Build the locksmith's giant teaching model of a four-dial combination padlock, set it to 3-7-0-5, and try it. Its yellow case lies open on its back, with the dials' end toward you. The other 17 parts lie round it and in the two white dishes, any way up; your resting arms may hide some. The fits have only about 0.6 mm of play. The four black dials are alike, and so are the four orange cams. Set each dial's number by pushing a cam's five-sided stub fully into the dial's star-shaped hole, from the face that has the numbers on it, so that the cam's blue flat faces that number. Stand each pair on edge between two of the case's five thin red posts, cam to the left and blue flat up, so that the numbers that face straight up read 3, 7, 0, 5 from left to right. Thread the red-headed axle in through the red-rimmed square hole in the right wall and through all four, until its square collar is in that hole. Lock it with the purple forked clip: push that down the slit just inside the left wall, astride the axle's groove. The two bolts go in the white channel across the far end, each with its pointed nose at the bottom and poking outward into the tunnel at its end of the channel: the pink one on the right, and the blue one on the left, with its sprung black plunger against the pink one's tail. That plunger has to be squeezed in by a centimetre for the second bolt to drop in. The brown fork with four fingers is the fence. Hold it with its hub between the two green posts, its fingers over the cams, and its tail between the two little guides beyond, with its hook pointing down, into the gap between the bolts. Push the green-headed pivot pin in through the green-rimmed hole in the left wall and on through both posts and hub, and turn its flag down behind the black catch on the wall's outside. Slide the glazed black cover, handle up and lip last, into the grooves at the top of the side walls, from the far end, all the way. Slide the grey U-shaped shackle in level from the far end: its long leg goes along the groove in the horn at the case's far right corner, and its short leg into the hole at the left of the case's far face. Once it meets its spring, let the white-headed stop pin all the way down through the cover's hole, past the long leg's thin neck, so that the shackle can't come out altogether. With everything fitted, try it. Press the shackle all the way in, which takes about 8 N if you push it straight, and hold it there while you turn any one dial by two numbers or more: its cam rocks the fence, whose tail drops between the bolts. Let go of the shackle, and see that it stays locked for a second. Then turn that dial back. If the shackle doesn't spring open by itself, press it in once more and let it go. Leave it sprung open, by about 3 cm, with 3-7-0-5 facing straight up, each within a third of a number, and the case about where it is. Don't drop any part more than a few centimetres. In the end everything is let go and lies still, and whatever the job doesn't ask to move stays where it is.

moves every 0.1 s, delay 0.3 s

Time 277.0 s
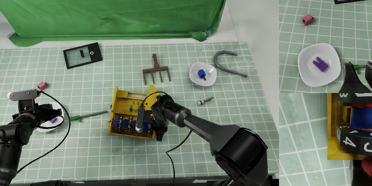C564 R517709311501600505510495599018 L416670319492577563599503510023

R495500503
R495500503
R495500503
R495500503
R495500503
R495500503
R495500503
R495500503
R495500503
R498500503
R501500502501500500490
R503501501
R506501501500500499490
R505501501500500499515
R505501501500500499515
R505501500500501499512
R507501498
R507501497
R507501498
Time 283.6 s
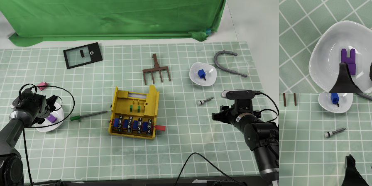C564 R576667322512576564599485499031 L402701323474595517559502580035

R508497503504507503500
R507498503504506503500
R505499503503504503500
R503501503502502502500
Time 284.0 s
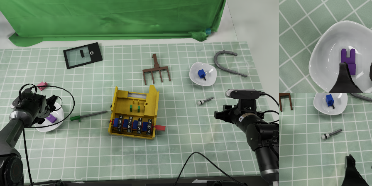C564 R579666322514575565599487493031 L402701323474595517559502580035

R501502502
R500502502
R500502502
R500502502
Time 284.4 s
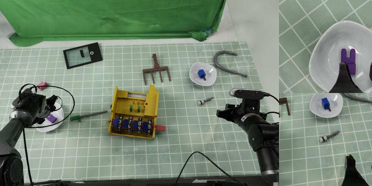C564 R580665322515574565599490489031 L402701323474595517559502580035

R500502502
hold
hold
hold
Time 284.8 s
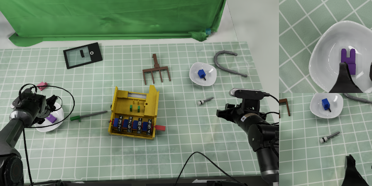C564 R580666322515574566599490489031 L402701323474595517559502580035

hold
L498507502501501499500
L497513503
L496518503502501498500
L496520503
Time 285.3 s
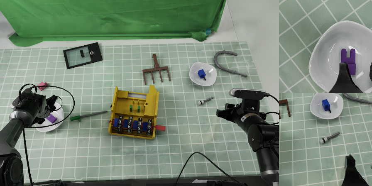C564 R580666323514573566599490489031 L402702322474595517559502581035

L496519502
L498513501
L498511500501501499500
L498510499
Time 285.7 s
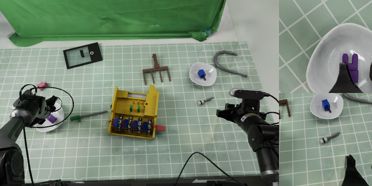C564 R580666323514573566599490489031 L401707324475595518559500581035

L498512499
L499512499
L499511500
L498511500
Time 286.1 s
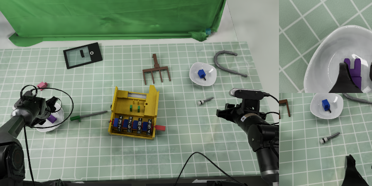C564 R580666323514573566599490489031 L400710325476595519559499581035

L499508499
L500505498
L500503497
L500503497
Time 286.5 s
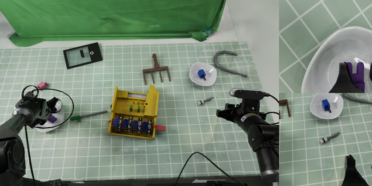C564 R580666323514573566599490489031 L399712325476595519560499580035

L501503497
L501503498
L501502498501500500464
L500501499501500500464
L500501499501500500476
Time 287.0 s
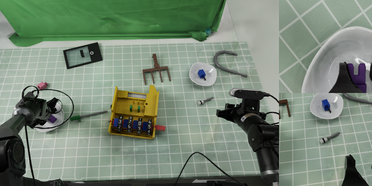C564 R580666323514573566599490489031 L399713325476595519560499580035

L500501499500500500476
L500501499500500500476
hold
hold
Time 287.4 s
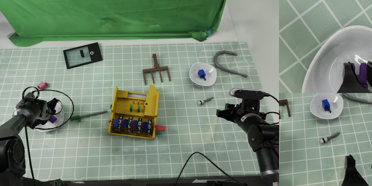C564 R580666323514573566599490489031 L399713325476595520560498580024

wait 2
R491498499500495498509 L502492499
R482497499500489497509 L503483499500500499490
R470496499500483495505 L514474498499499494490
R464494499501479493500 L524467500499499490490
R473494498501484495500 L522473502499499491490
R477492499502486495500 L529478502499500489490
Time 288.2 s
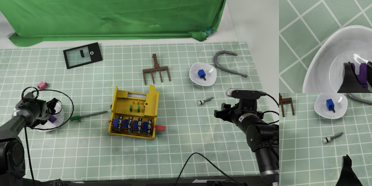C564 R576666323511573567599489495039 L400711324476595520560498580024

R477490499502485494500 L537480502499499486490
R475489499503484494500 L539480503500499485490
R474489500503483494500 L543479503500499484490
R472489500503483494500 L545479502499499483490
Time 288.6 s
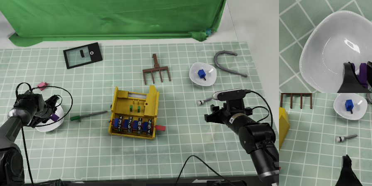C564 R566666323502573568598485514040 L407705324486598517557494582024

R474489501503484494500 L543479502499500483490
R473490501502484494500 L545478502500500482490
R472491501502483494500 L547477501500500482490
R474492501502484494500 L544478501500500483490
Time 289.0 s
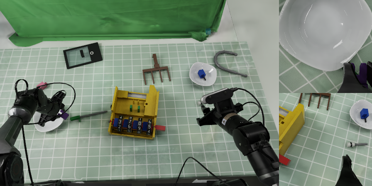C564 R555663322491572569592479533040 L421700324504599515552485584024

R473492501502483494500 L545477501500500483490
R471492501502482494500 L547477501500499482490
R473492500502483495500 L545477501500500483490
R472492499501483495500 L546476501500499482490
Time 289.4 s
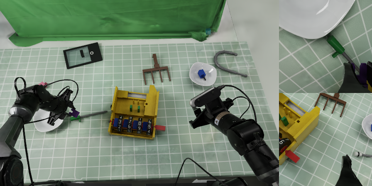C564 R547661322484571569585474546040 L432696324519597513547479586024

R470493499501483495500 L547475501500499481490
R471492499501484496500 L545476501500499482490
R470492499501483496500 L546475501499499481490
R469492499501482495500 L548474500499500481490
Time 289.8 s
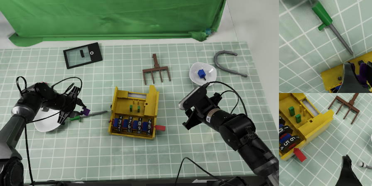C564 R537661322475572565571468563040 L447691323538592512540472587024

R471492499501484495500 L545476500499500482490
R471492499502483495500 L546476500499500481490
R470492499502483495500 L547476500499499481490
R472493498501484496500 L544478500499499482490
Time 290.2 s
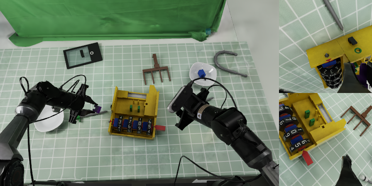C564 R527659322467573560556464575040 L460685324553584512532467589024

R471493498501483496500 L545479500499499482490
R470492498501482496500 L546479500499499481490
R471492498501483496500 L543481499499499482490
R472492497501484496500 L542481499499499483490
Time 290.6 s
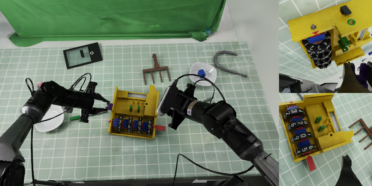C564 R519658321461573556542460582040 L471680324566574513524463590024

R474493497501485496500 L538482499499500484490
R477493497501487496500 L535484499499500485490
R480494497501489497500 L530486499500500487490
R487495497500492498500 L522488499500500491490
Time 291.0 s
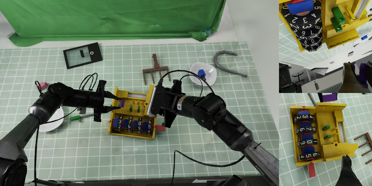C564 R509657321455575548523458588040 L485674324578561514514461591024

R489495497500493499500 L518489499500501492490
R489495497500494499500 L517490498500501493490
R489495497500494499500 L516490498501501493490
R490496497500495499500 L516490498501501493490
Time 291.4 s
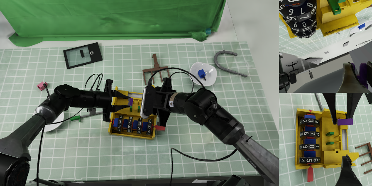C564 R504656321452576544513457589040 L492672324583553514509461592024

R491496497500495499500 L514491499501501494490
R492495497500495499500 L514491499500501494490
R492495498500495499500 L514491498500501494490
R493495498500496500500 L512492498501501495490
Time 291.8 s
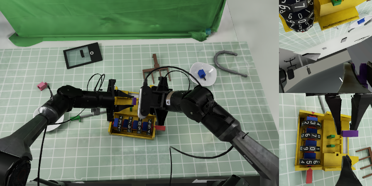C564 R502656320452577542508456590040 L495670324586549515506461592024

R495496497 L509493498501501496490
R496496497 L507494498501501497490
R497496497 L506494498501502497490
R497496497 L506494498501502497490
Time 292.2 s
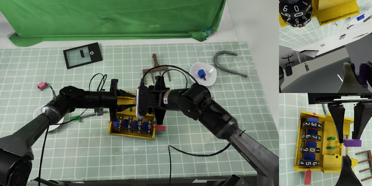C564 R500656320451577540504456590040 L498670324587546515505461592024

R497496498 L506494498501502498490
R498497498 L505495498
R499499499 L503495498
L502496499
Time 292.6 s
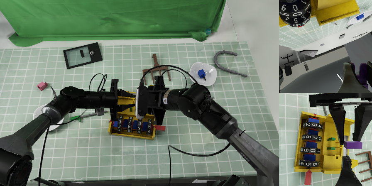C564 R500655320450577540504456590040 L498669324588546515504461592024

L502496500
L501496500
L501498500
L500499500
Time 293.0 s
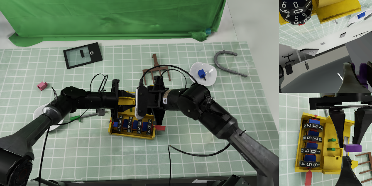C564 R500655320450577540504456590040 L499669323588545514505461592024

hold
R498504502500500501500
R495508504501500502500
R492512507501501503500
R492515508501501503500
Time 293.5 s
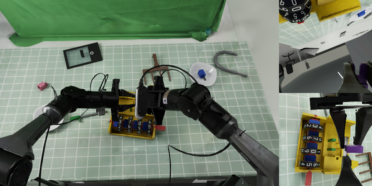C564 R499655320450577539503456590040 L499668323588544514505460592024

R493515507
R494513505
R495511504501501502500
R496510504
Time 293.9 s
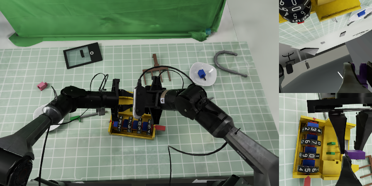C564 R497658322448575540505456590040 L499668323588544514505460592024

R497509503
R497509503
R496509503
R498508502
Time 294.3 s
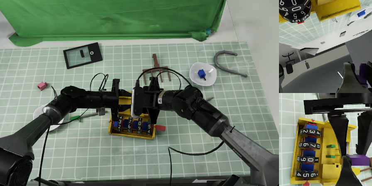C564 R495660323447574541506455589040 L499668323588544514505460592024

R499506501
R500504501
R500504501
R501504500
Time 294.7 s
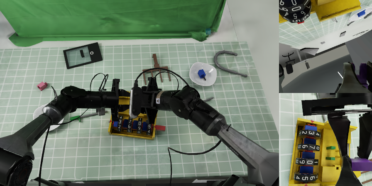C564 R494662324447574541506455589040 L499668323588544514505460592024

R501503500
R501502500500500500460
R500501500500500500460
R500500500500500500475
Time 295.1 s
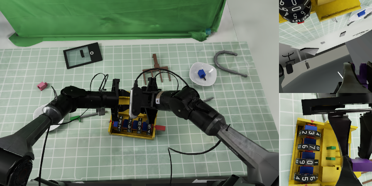C564 R494662324447574541506455589040 L499668323588544514505460592024

R500500500500500500475
R500500500500500500476
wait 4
L500500500500500500515
L500500500500500500515
L500500500500500500512
hold
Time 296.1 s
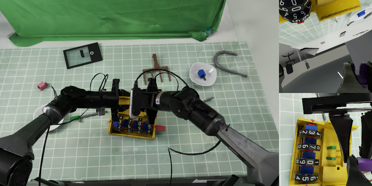C564 R494663324447574541506455589025 L499668324588545514505460592026

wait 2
L495498499
L489495499
L484492497
L482491496
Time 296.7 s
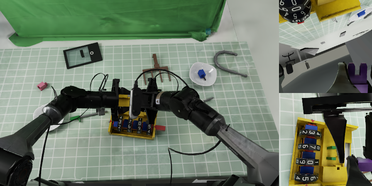C564 R494663324447574541506455589025 L499668323588544514505460592038

L483492495
L487495495
L489497495
L490498495
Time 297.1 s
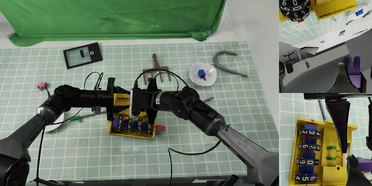C564 R494663324447574541506455589025 L494665323589544514505460591038

L490498496
L490499495
L490499495
L491499495
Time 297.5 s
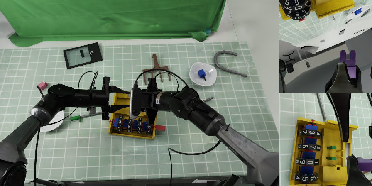C564 R494663324447574541506455589025 L491663323589544514505459591038

L494501496
L497502496
L498503497
L498503497
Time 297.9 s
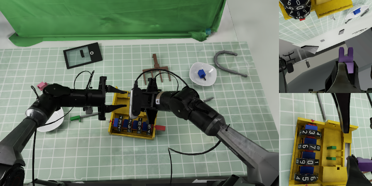C564 R494663324447574541506455589025 L489662322589544514505459591038

L498503497
L498503497
L499502498
L500502499
hold
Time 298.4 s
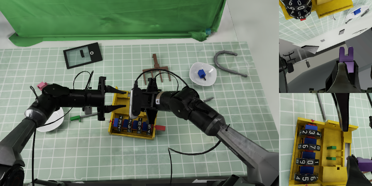C564 R494663324447574541506455589025 L488662322589544514505460591038

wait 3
L494500500502501504500
L488501500505503508500
L480501500508505513500
L475500500511507516500
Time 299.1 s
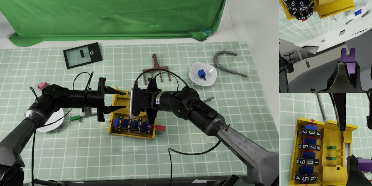C564 R494663324447574541506455589025 L488663321588545514506460592038

L472500500513508517500
L471501500513508518500
L471501500513509519500
L470500500514509519500
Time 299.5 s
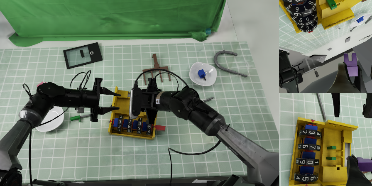C564 R494663324447574541506455589025 L482664321582555513517455588038

R491508498496501499490 L470500500514509519500
R482516495491501498490 L470500501515509520500
R474524493488502498490 L472500502514509518500
R471527491486503497490 L474499502513508517500
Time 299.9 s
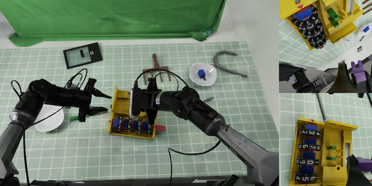C564 R494664323447575540506456590025 L470666319569571514536449578038

R473524491488504497490 L478499502510507514500
R474523490488504497490 L479498503510506513500
R474525489488504496490 L479498504511506513500
R475524489489504496490 L480497504511506513500
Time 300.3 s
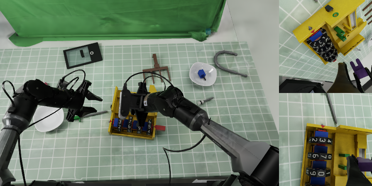C564 R486672321450580532506467594025 L463668319558580517551448568038

R476526487489504495490 L479497504511506513500
R476528486490504494490 L477498504511506514500
R480525487491503494490 L479498505511506513500
R482524487492503494490 L476499505512507515500
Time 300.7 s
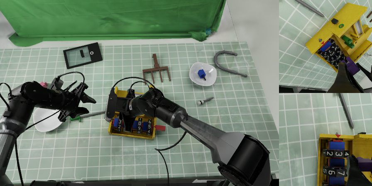C564 R476682317455587521510481598025 L455668318547586521564451559038

R483523487492503494490 L473500505513507517500
R489515492495503496490 L469501504514508519500
R495506497498502498490 L468501504515508520500
L468500504515509520500
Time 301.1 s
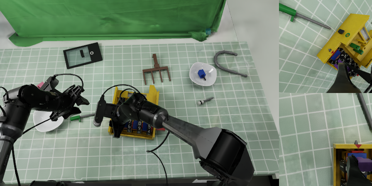C564 R469692312461591513513491599025 L448669318535590527575456548038

R501497502 L468500505515509520500
R501497502 L468499505515509520500
R501497502 L468499505515509520500
R501497502 L468499505515509520500
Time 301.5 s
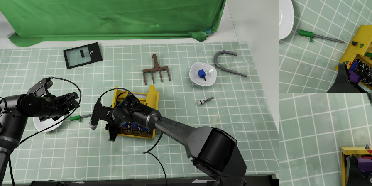C564 R467694310462592511514494599025 L438670318520591537588467535038

R500497501 L470498505514508519500
R500498500 L478497506511506514500
L481496506510505512500
L483496505509505511500
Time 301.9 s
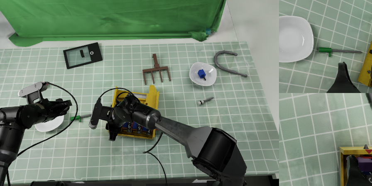C564 R467694311463592512514493599025 L427671317505588548596482522038

L484497505509505511500
L486497505508505510500
L490496505507503507500
L491496505506503506500
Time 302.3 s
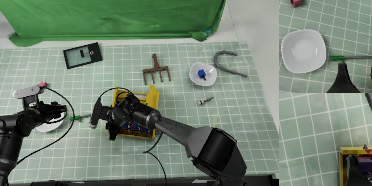C564 R467694311463592512514493599025 L422671318498584554598491516038

L490496505506503506500
L489496505507503507500
L490496505507503507500
L493495506506502505500
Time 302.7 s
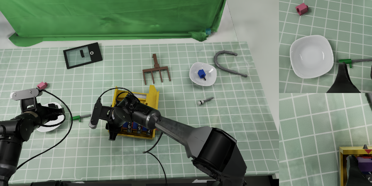C564 R467694311463592512514493599025 L419671318495582557599496513038

L495495506504502504500
L497495505503501502500
L498495505503501502500
L498495505503500501500
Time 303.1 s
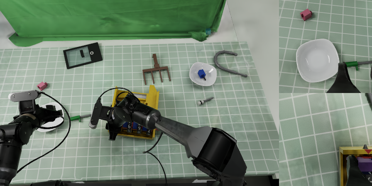C564 R467694311463592512514493599025 L416671318493579561599501510038

L498496505503500501500
L499496504
L499497503
L500499501
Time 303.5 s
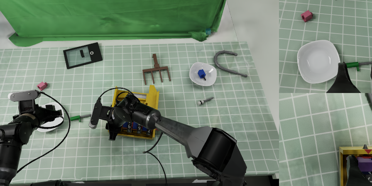C564 R467694311463592512514493599025 L416671319492578562599502510038

L500499501
hold
hold
hold
